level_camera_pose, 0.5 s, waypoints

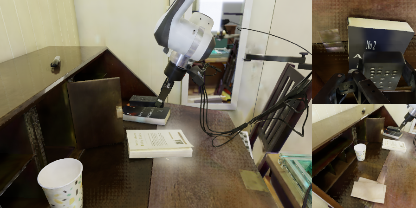R 13 348 808, -42 90 8, -17 1 -99, 59. Camera 428, 0 41 91, 100 0 0
R503587452458590508483501401059

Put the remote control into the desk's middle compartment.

R508581420471595489536500407018
